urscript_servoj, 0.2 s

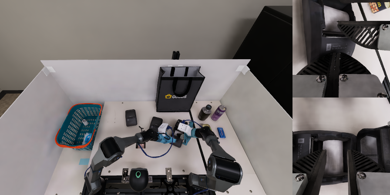R joints -17 84 -39 47 42 -117, 309 -253 208, 39 39 -83, 88 -42 22, 31. L joints -56 118 -75 -75 21 34, 250 -200 196, 12 -75 -65, -43 -63 64, 0. Camera -78 -1 1063, 64 -1 -76, -1 -100 0
servoj([-0.2983, 1.4721, -0.6858, 0.8159, 0.7305, -2.0336]) # right
rq_move(174) # right
servoj([-0.9755, 2.0618, -1.3079, -1.3090, 0.3610, 0.6012]) # left
rq_move(255) # left

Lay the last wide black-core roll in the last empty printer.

rq_move(171) # right
servoj([-0.9625, 2.0771, -1.2891, -1.2746, 0.3493, 0.5774]) # left
